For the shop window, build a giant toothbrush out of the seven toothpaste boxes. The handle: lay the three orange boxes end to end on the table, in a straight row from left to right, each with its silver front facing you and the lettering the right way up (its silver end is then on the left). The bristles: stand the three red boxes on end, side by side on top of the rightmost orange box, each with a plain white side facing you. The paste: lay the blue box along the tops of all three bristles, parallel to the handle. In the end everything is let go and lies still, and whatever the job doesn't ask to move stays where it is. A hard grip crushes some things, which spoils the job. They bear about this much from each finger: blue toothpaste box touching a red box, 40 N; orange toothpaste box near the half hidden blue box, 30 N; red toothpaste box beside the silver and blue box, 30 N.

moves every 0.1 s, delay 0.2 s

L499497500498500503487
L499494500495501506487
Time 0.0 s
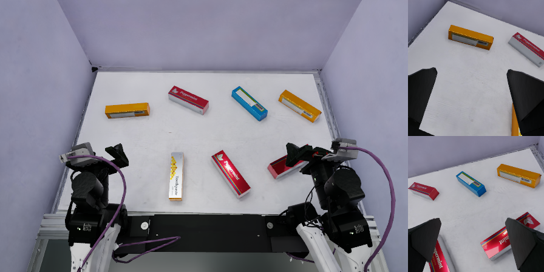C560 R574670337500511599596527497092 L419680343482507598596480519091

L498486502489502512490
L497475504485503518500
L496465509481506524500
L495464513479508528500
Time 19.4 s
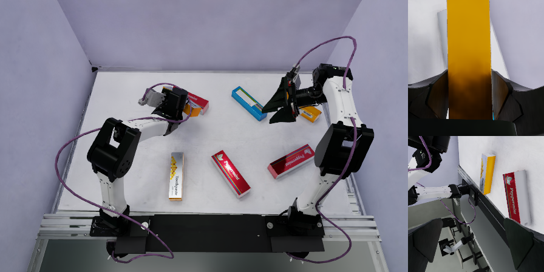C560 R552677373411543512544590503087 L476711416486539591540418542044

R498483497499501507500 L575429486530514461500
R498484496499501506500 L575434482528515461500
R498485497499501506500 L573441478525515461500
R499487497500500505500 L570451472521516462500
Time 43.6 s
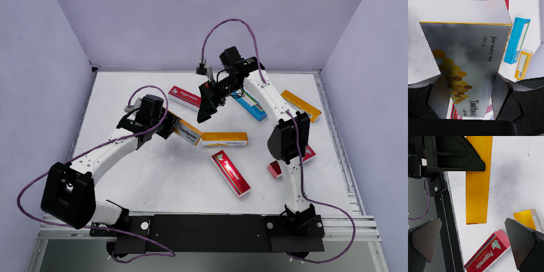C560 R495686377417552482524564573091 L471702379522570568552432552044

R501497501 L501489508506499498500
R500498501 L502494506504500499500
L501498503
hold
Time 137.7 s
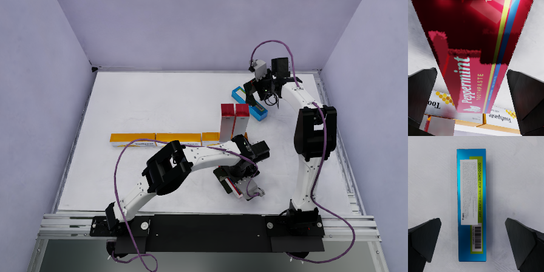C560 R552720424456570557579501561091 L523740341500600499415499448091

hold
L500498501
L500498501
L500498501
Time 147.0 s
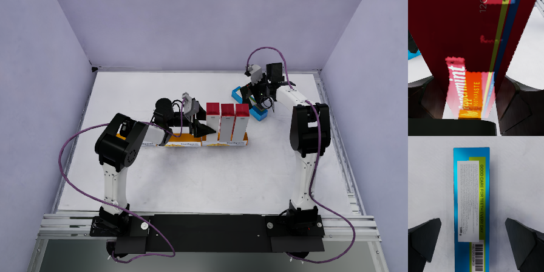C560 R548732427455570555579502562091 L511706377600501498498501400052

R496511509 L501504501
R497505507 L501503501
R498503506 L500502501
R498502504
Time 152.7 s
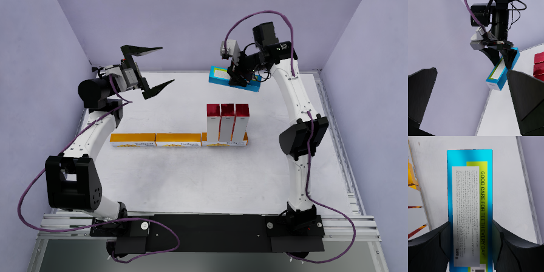C560 R521675408428563530521480596044 L474627381594474521533567433091

R487464414492486499500 L490469502509495497500
R494499438484491496500 L492476503506495497500
R500524462479495493500 L493481504505496497500
R503532478481498493500 L493484504504496497500
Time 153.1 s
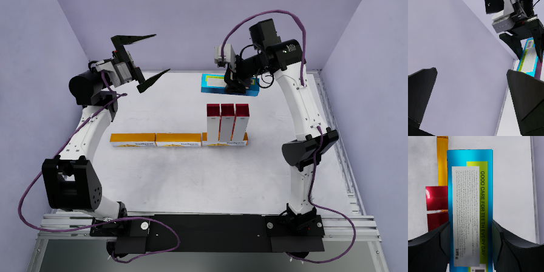C560 R514661386424563518506479598044 L473618380594472520534573441091

R502533487484498494500 L493485504503496497500
R502522490490499497500 L493485503503496497500
R502511489494499499500 L493484502504496497500
R502502490497499500500 L494486502503496498500
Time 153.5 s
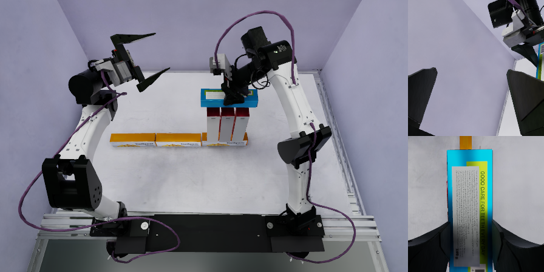C560 R514670380429570505503496600044 L473618381594472520534573441091

R501492492 L496491501502497498500
R500487494503499503500 L499495500
R500487494503499503500 L500497499
R500487494502499503500 L500498498
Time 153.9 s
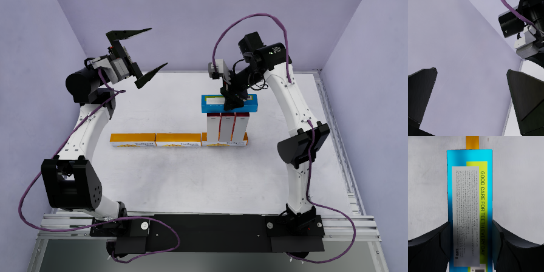C560 R515675379430572500503503600044 L471615382592469523538574444091

R500487493502499503500 L501498497
R500488492502499502500 L501498496
R500488493 L501498496
R500490494 L501498496
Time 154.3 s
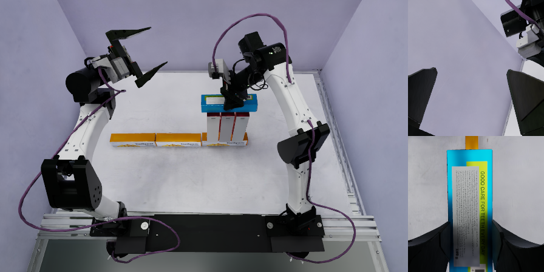C560 R515675379430572500503502600044 L471615383592469523539573444091

R500494496 L501499497
L501500498
R499503500
R500503500
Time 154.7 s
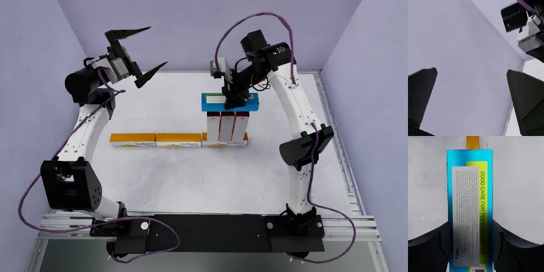C560 R515671378429570502502499600044 L471614382592469523539574445091

R500503500
R500503500
R500503500
R500503501
R500503501
R499503501
R499503502
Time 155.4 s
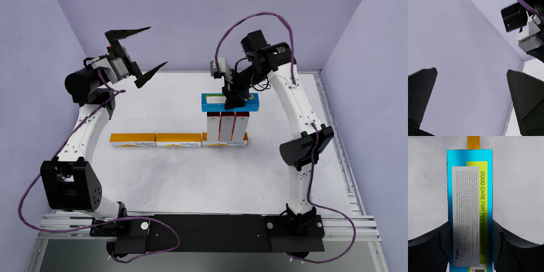C560 R515671378429570502502500600044 L471614382592469523539574445091

R499502502
R499502502
R499502502
R499502501
R500500501
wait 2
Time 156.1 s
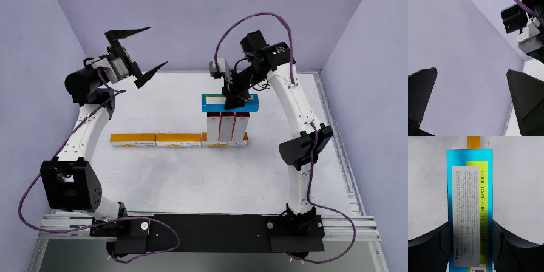C560 R515672378429570501502501600044 L471614382592469523539574445091

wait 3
R500501500
R499503500
R499505500500500501500
R498507500
R498508500
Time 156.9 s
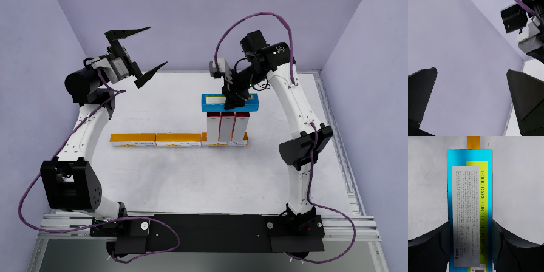C560 R515672378429570501502500600044 L471614382592469523539574445091

R498501499503500503500
R499497498504501503500
R501498496
R500499497
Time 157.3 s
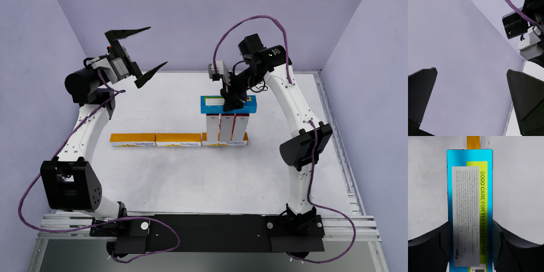C560 R514676379429570500502501600044 L471614382592469523539574445091

R500500498
R500500497
R501500496
R501500496
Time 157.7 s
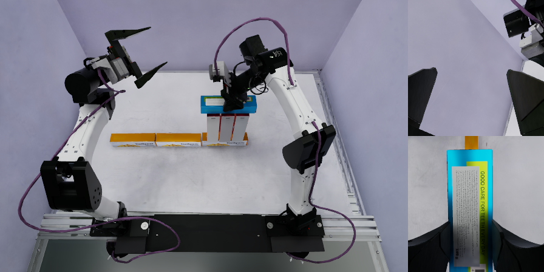C560 R514676379428569502502499600044 L471614382592469523539574445091

R501500496
R501500496
R501500497
R500500498
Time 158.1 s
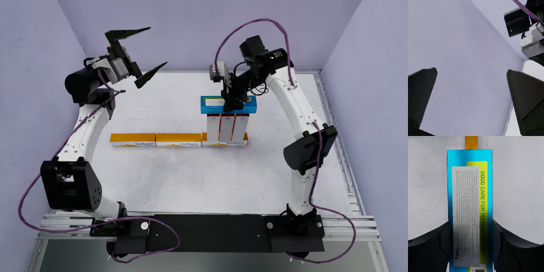C560 R514676379428569502502498600044 L471614382592469523539574445091

hold
hold
hold
hold
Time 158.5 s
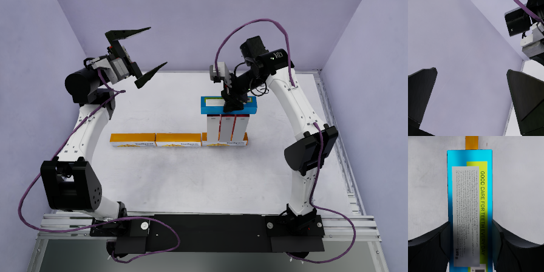C560 R514676378428569502502499600044 L471614382592469523539574445091

R500500499499499500540
R500500499500499500540
R500500500500499499539
R500500500500500499510
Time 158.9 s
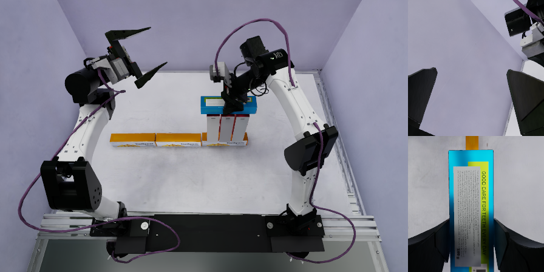C560 R514676378428569502502500600067 L471614382592469523539574445091

R501500501500500499506
R501500502
R501500503
R501501503
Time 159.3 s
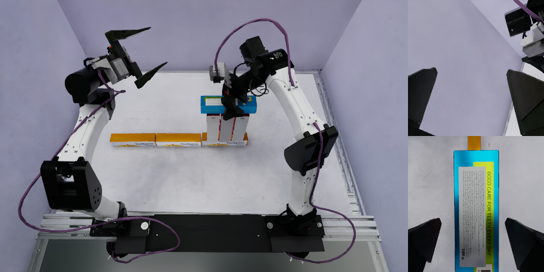C560 R514675377428569501502500600091 L471614382592469523539574445091

R502499503
R503497504
R508488503501500500500
R513480502
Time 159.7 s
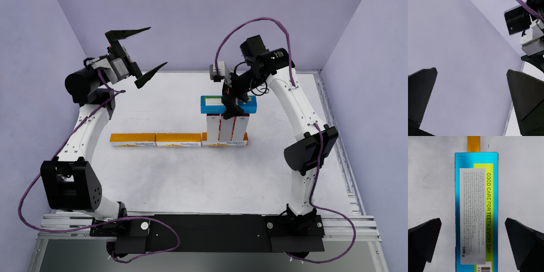C560 R514674377427569502502500600091 L471614382592469523539574445091

R520464500509500503500
R526452500516500505500
R528451498520500506500
R524443497526500508500
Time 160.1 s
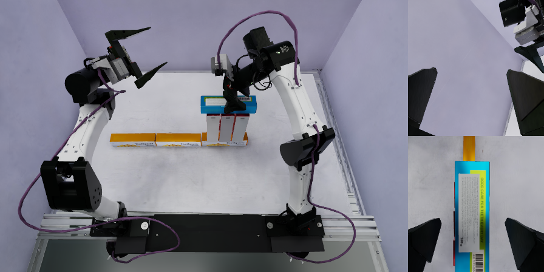C560 R515666379426567505502494600091 L471614382592469523539574445091

R518443495527499508500
R513449497525499508500
R508465502519499506500
R506482508513499504500
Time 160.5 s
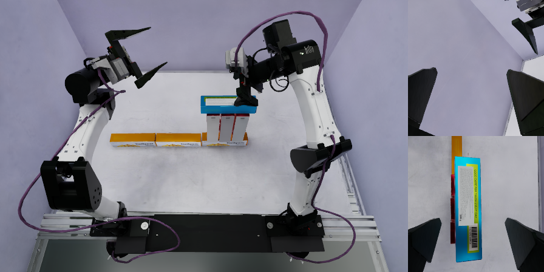C560 R522653377423561519503475597091 L471614382592469523539574445091

R504495510508500502500
R504497509505500501500
R504495506505501501500
R504493505505501502500
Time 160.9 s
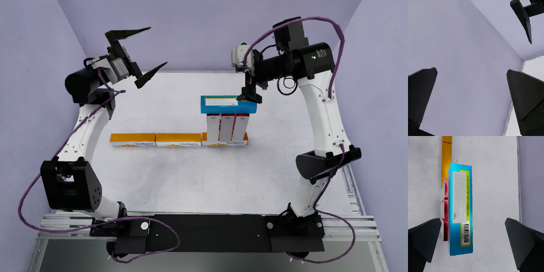C560 R523647377421556524503465594091 L471614382592469523539574445091

R504493505505501502500
R504493504505501502500
R504493503504500501500
R502494501503500501500
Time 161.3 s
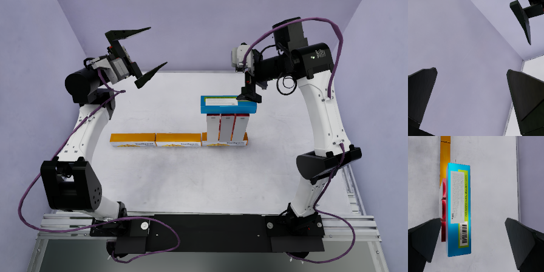C560 R523647378420555525503464593091 L471614382592469523539574445091

R501497500
hold
hold
hold
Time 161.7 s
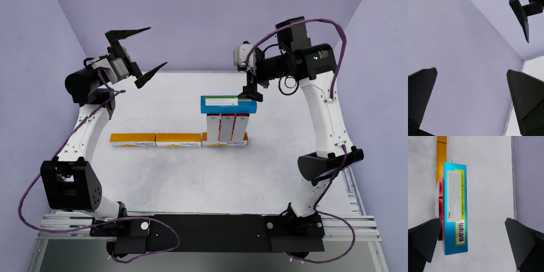C560 R524646378420554527504461592091 L471614382592469523539574445091

hold
hold
hold
hold
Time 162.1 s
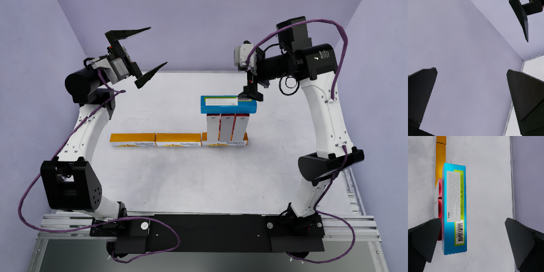C560 R524645378420553527504460592091 L471614382592469523539574445091

hold
hold
hold
hold
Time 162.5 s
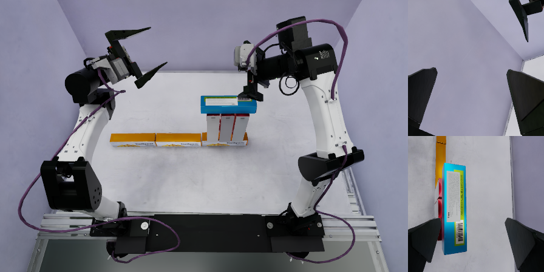C560 R524645378420553527504460592091 L471614382592469523539574445091

hold
hold
hold
hold
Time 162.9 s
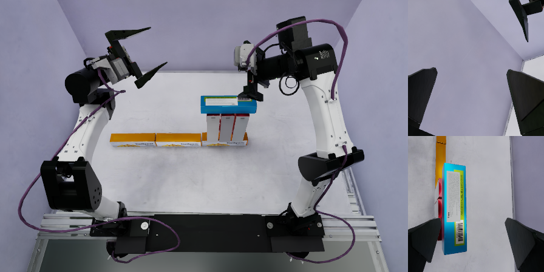C560 R524645378420553527504460592091 L471614382592469523539574445091

hold
hold
hold
hold
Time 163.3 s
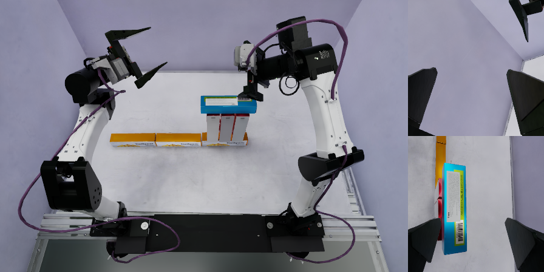C560 R524645378420553527504460592091 L471614382592469523539574445091

done
